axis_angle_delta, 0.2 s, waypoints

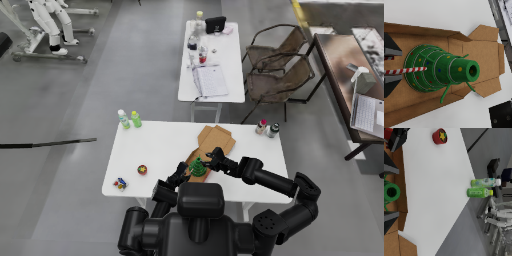R 449 -44 207, 50 69 -52, 81 -59 0, 49. L 386 60 98, 57 -41 -71, -59 -81 0, 26. Camera -103 28 1376, 55 1 -84, 3 -100 1

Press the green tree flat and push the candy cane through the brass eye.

right position: 0.6 0.8 -0.4; rotation: 0.56 -0.83 -0.04 0.6; gripper: 5.0
left position: 0.1 0.1 0.0; rotation: 0.87 -0.48 0.06 0.3; gripper: 1.5
